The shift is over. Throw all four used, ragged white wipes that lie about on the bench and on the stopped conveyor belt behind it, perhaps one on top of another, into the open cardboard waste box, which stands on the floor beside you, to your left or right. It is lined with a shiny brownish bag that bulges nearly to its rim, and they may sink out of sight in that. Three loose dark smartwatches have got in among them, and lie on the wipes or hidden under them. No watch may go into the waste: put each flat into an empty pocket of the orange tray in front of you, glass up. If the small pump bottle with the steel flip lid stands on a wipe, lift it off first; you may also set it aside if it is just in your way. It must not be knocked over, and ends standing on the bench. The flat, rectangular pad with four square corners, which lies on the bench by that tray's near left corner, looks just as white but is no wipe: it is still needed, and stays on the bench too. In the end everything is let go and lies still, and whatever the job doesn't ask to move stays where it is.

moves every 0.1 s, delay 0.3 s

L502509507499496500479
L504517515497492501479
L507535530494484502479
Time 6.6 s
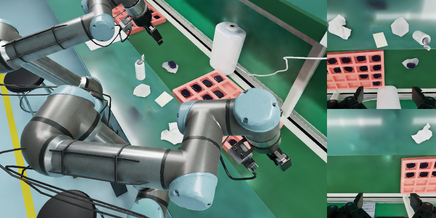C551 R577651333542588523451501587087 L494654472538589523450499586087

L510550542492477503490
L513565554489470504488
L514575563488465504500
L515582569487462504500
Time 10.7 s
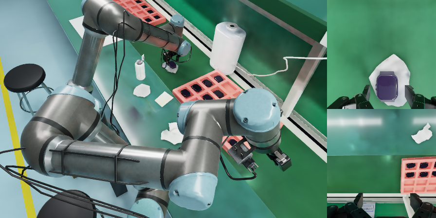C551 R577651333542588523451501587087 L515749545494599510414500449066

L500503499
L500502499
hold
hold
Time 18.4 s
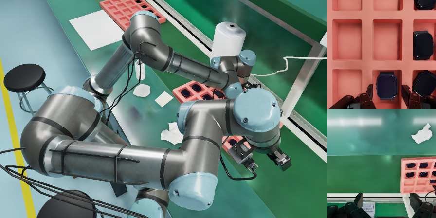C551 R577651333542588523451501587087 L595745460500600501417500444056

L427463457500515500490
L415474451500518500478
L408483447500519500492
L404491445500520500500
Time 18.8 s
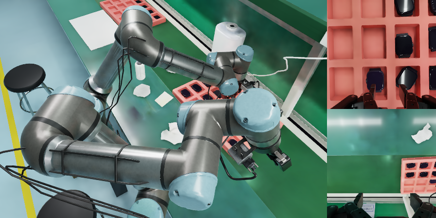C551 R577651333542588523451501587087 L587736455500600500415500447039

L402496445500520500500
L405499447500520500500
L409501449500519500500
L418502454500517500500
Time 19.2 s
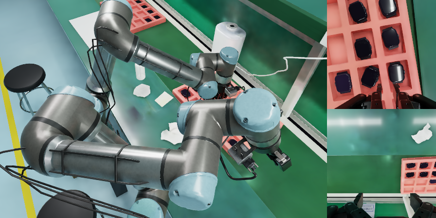C551 R577651333542588523451501587087 L566730442500600500408500461024

L426503459500515500500
L439503466500513501500
L449503472500511501500
L462502479500508501500
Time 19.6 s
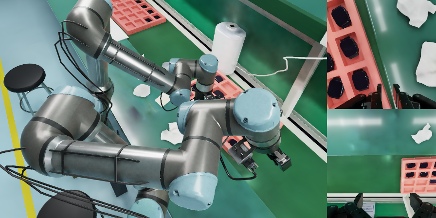C551 R577651333542588523451501587087 L544730430500600500403500476024

L472502484500506500500
L482502490500504500500
L489501494
L494501497
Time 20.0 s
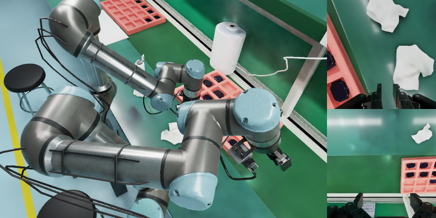C551 R577651333542588523451501587087 L531730422500600500401500485024

L497501499
L498501499
hold
hold
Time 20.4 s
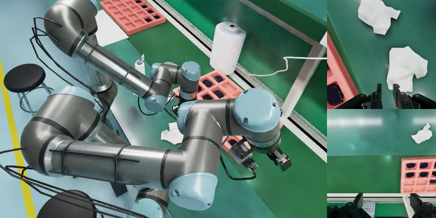C551 R577651333542588523451501587087 L528730421500600500401500487024

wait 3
L499510500
L498520500
L497533500500499500500
L496544500
L496545500
L497544500
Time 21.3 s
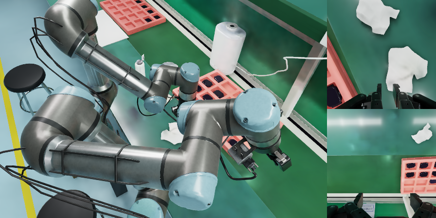C551 R577651333542588523451501587087 L528732420500600500401500488024

L498535500
L499527500
L499518500
L499511500
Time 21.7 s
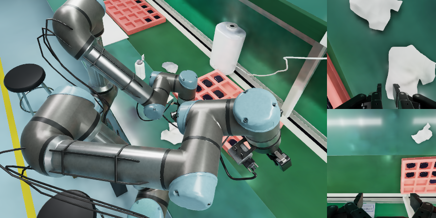C551 R577651333542588523451501587087 L527743420500600500401500487024

L499506500500499500476
L500503500500499500476
L500502500500499500476
hold
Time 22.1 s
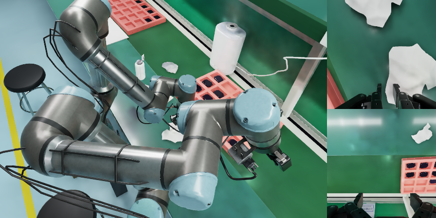C551 R577651333542588523451501587087 L527748420500600500401500487024

L500500500500500501485
L500500500500500500492
L500499500500500500492
L501499500500500500492
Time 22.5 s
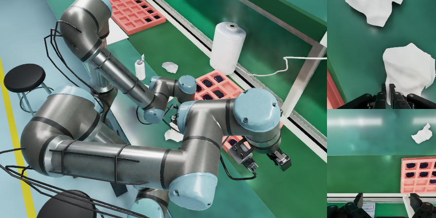C551 R577651333542588523451501587087 L527748420500600500401500486009

hold
hold
hold
hold
hold
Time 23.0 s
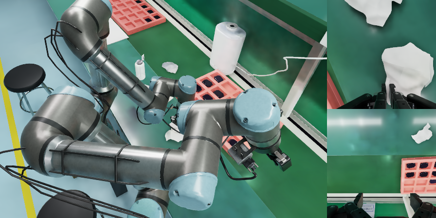C551 R577651333542588523451501587087 L526748420500600500401500486009

hold
hold
hold
hold
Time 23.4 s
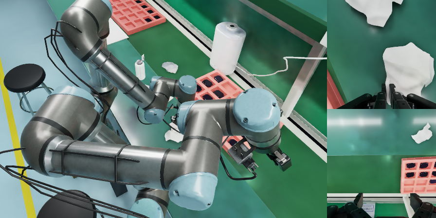C551 R577651333542588523451501587087 L527748420500600500401500486009

L498489502
L496478504
L492457509
L488439513
L481423521
L475413529
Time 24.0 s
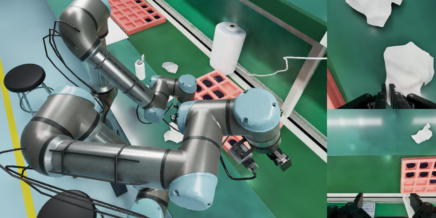C551 R577651333542588523451501587087 L526746421500600500401500486009

L464414541
L456417551
L446432562
L439445570
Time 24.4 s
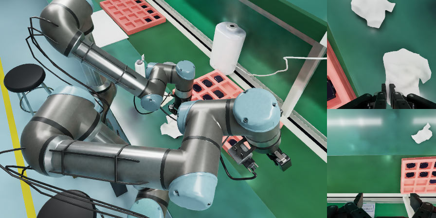C551 R577651333542588523451501587087 L522730425500600500401500486009

L432462576
L428476579
L424486580
L421494579
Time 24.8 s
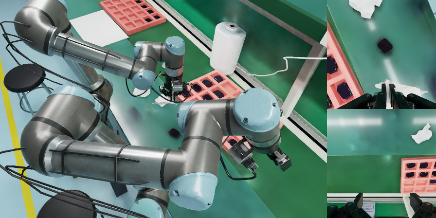C551 R577651333542588523451501587087 L511712439500600500401500486009

L418499578
L416501576
L413501572
L410502569
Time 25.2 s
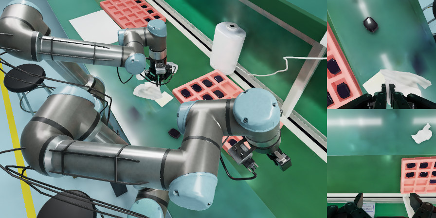C551 R577651333542588523451501587087 L493707459500600500401500486009

L406501563
L402501558
L398501549
L395501542
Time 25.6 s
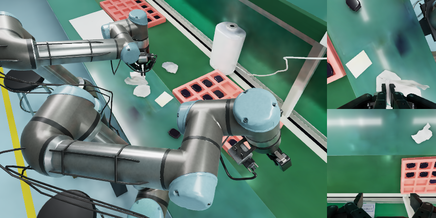C551 R577651333542588523451501587087 L473707477500600500401500486009

L392500532
L390500524
L388501514
L387503507
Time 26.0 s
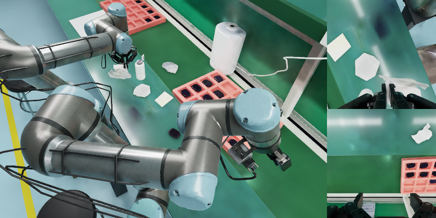C551 R577651333542588523451501587087 L449707490500600500401500486009

L387507499
L388512493
L390521488
L392528485
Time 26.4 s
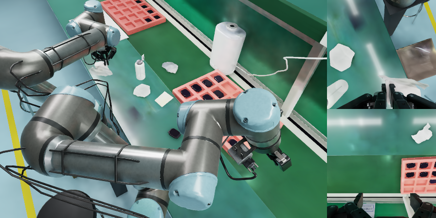C551 R577651333542588523451501587087 L422707495500600500401500486008

L397541484
L402552483
L411566484
L419576485
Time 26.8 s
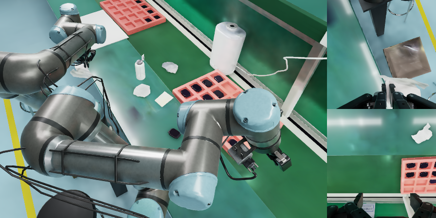C551 R577651333542588523451501587087 L396711493500600500401500486008

L428585487
L435591488
L443591490
L449590491
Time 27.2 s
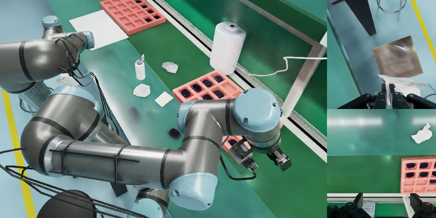C551 R577651333542588523451501587087 L374726490500600500401500486008

L457582493
L462575494
L469563495
L474553495
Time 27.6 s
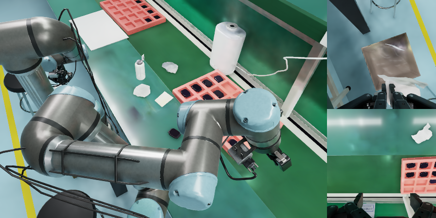C551 R577651333542588523451501587087 L359747488500600500401500486008

L481540496
L486530497
L491519499
L494511500
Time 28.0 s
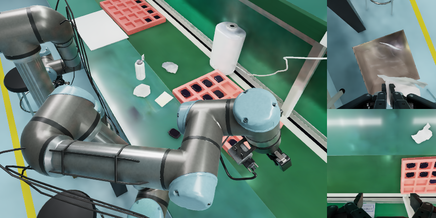C551 R577651333542588523451501587087 L351763487500600500401500486008

L497506500
L498503500
hold
hold
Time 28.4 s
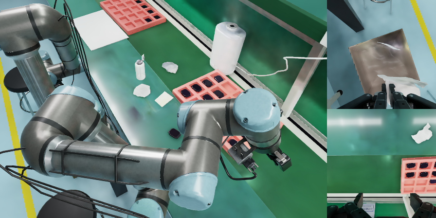C551 R577651333542588523451501587087 L348768487500600500401500486008

hold
hold
L500500500500500500530
L500500500500500500530
L500500500500500500530
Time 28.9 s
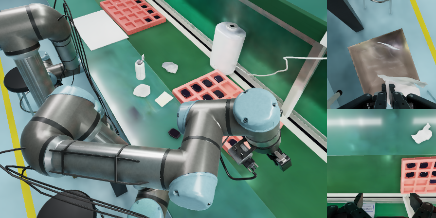C551 R577651333542588523451501587087 L348769487500600500401500486008

L501500500500500500530
L501500500500500500523
L500500500500500500508
hold
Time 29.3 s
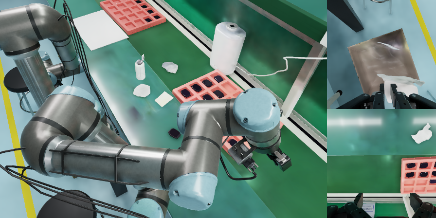C551 R577651333542588523451501587087 L348769487500600500401500486022

hold
hold
hold
hold
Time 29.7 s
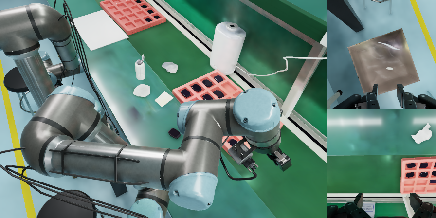C551 R577651333542588523451501587087 L348769487500600500401500486038

hold
hold
hold
hold
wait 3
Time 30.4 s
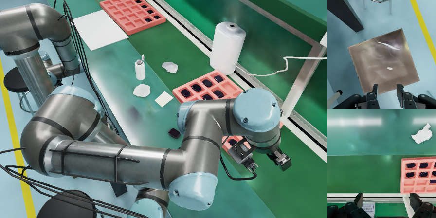C551 R577651333542588523451501587087 L348769487500600500401500486038

hold
hold
hold
hold
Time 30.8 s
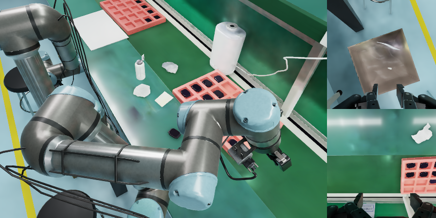C551 R577651333542588523451501587087 L348769487500600500401500486038

L508492501500499500529
L516484502500498500529
L533469504500496500529
L547457506500494500529
L563446508500492500519
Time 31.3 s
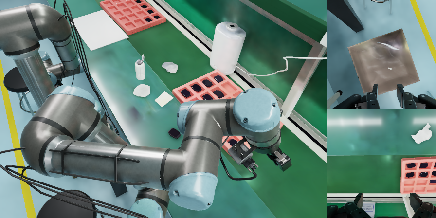C551 R577651333542588523451501587087 L348769487500600500401500486038

L574439510500490500505
L583437511500489500500
L588437512500489500500
L593440511500489500500
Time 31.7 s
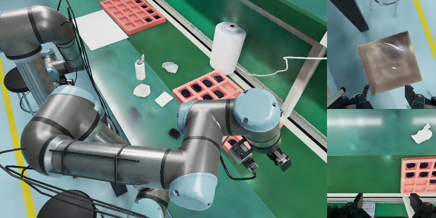C551 R577651333542588523451501587087 L358759488500600500402500482067

L596443511500489500500
L599447510500489500500
L601450509500488500500
L603454507500488500500
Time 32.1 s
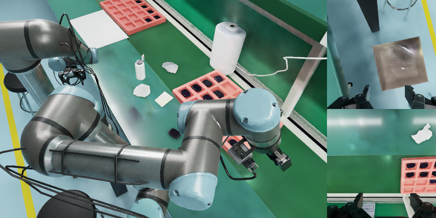C551 R577651333542588523451501587087 L379744492500600500404500473067

L605457505500488500500
L607462500500489500500
L608466496501489500500
L609472489501489500500
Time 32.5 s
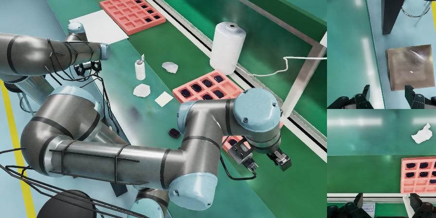C551 R577651333542588523451501587087 L403732494500600500407500464067

L609477483501489500500
L608483474500488500500
L607489467500488500500
L604495458500488500500
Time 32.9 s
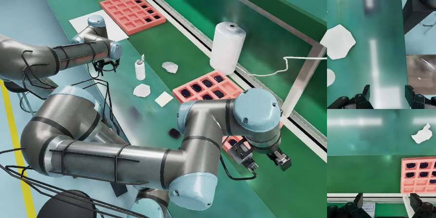C551 R577651333542588523451501587087 L429724494500600500411500455067

L601501450500489500500
L596506441500489500500
L591510435500489500500
L584515427500489500500
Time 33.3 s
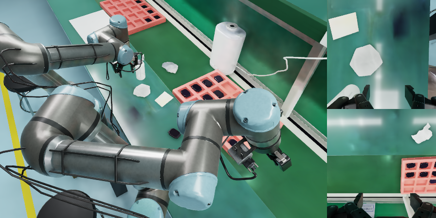C551 R577651333542588523451501587087 L455721487500600500416500446067

L579518421500488500500
L572520415500488500500
L566521410500488500500
L560522406500489500500
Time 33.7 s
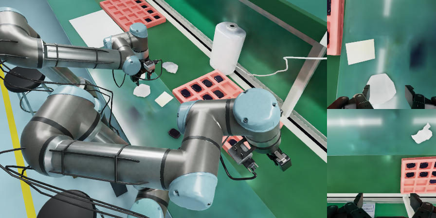C551 R577651333542588523451501587087 L477723473500600500421500439067

L555522403500489500500
L549521405500489500500
L544520408500490500500
L538519417500491500500
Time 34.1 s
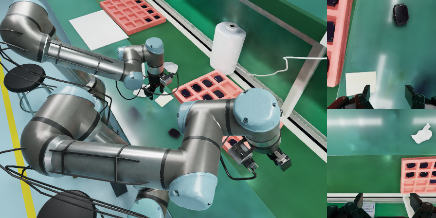C551 R577651333542588523451501587087 L494728452500600500427500431067

L533517425500492500500
L528514438500493500500
L524511448500494500500
L519508461500495500500
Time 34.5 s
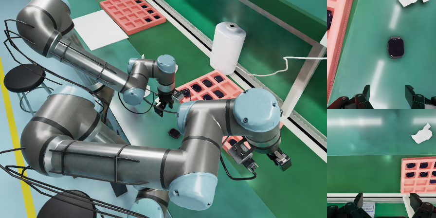C551 R577651333542588523451501587087 L506733430500600500434500425067

L514506471500497500500
L510504481
L506502489
L504501494
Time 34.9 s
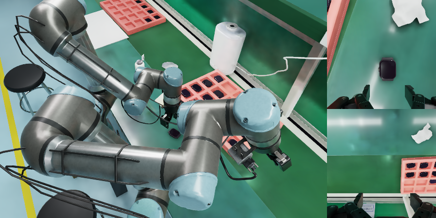C551 R577651333542588523451501587087 L511736417500600500438500422067

L502500497
L502499498
L501499498
hold
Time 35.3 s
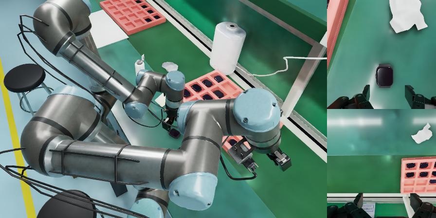C551 R577651333542588523451501587087 L513737414499600500438500421067

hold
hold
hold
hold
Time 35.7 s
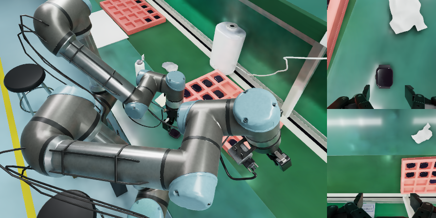C551 R577651333542588523451501587087 L513737414500600500438500421067

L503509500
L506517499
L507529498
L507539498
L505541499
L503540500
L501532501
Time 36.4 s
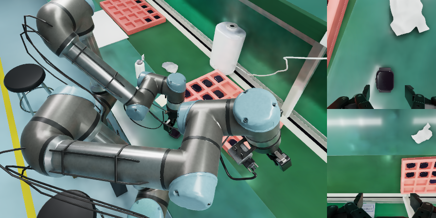C551 R577651333542588523451501587087 L515740413500600500438500421067

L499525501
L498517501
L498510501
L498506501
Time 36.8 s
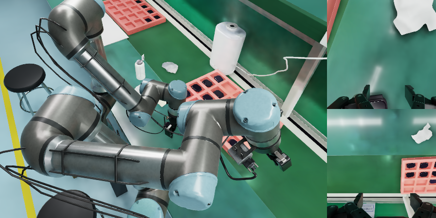C551 R577651333542588523451501587087 L516748412500600500438500421067

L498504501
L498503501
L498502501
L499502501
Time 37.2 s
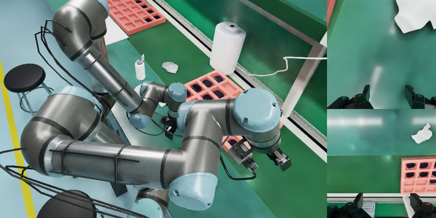C551 R577651333542588523451501587087 L516751412500600500438500421067

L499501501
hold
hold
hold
